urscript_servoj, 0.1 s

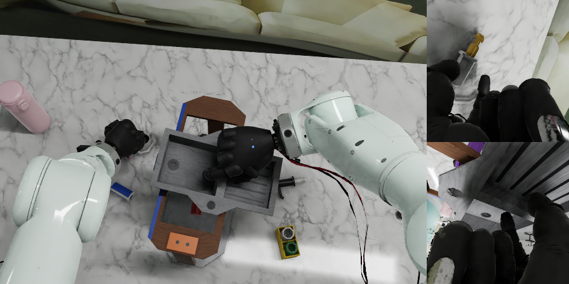R joints 23 -69 -61 -76 -39 -39 -68, 411 -31 267, -54 21 -82, -13 -98 -17, 36, tips 10 -126 190, 9 -169 188, -10 -138 116, 10 -132 107, 20 -121 92. L joints -5 -98 107 -81 -32 25 46, 544 234 41, 12 22 -97, 87 -49 0, 40, tips -9 130 194, -5 180 199, -10 135 108, 3 134 100, 19 124 93. Camera 168 -31 1122, 34 3 -94, 8 -100 0
servoj([0.3968, -1.1961, -1.0591, -1.3349, -0.6892, -0.6825, -1.1794]) # right
rq_move(155) # right
set_thumb([0.010, -0.126, 0.190]) # right
set_index([0.009, -0.169, 0.188]) # right
set_middle([-0.010, -0.138, 0.116]) # right
set_ring([0.010, -0.132, 0.107]) # right
set_little([0.020, -0.121, 0.092]) # right
servoj([-0.0866, -1.7122, 1.8644, -1.4116, -0.5636, 0.4427, 0.8045]) # left
rq_move(150) # left
set_thumb([-0.009, 0.130, 0.194]) # left
set_index([-0.005, 0.180, 0.199]) # left
set_middle([-0.010, 0.135, 0.108]) # left
set_ring([0.003, 0.134, 0.100]) # left
set_little([0.019, 0.124, 0.093]) # left

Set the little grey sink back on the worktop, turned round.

servoj([0.3798, -1.2029, -1.0594, -1.3256, -0.6904, -0.6734, -1.1796]) # right
rq_move(165) # right
set_index([0.009, -0.170, 0.188]) # right
rq_move(143) # left
set_thumb([-0.008, 0.130, 0.194]) # left
set_index([-0.004, 0.179, 0.198]) # left
